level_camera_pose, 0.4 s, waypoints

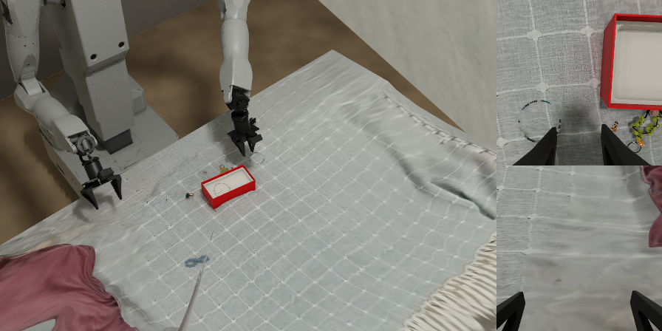R -486 1696 1319, 40 63 -67, -77 -17 -62, 89. L -3 1714 1571, 18 94 -30, -84 -1 -55, 36. Base. Camera 1817, 0 75 66, 100 0 0
R378924580540563433423483438089 L499929643518594470416499445036 B500500500

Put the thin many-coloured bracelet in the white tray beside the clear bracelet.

L504933647520594473420500440037 B499500500
